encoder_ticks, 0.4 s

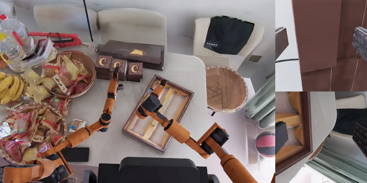R joints 144 -105 -141 -69 -18 101 -20, 576 -92 201, 70 -36 -62, 55 -29 79, 73. L joints -104 -88 144 -63 74 41 -11, 706 160 112, 95 -10 -28, -28 3 -96, 73. Camera -38 48 1364, 45 0 -89, 2 -100 2
3690,856,440,1258,1849,3202,1823,73,865,1046,3687,1328,2892,2511,1921,73

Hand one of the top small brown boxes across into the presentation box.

3690,856,440,1258,1849,3202,1823,73,844,1034,3682,1363,2897,2497,1905,73
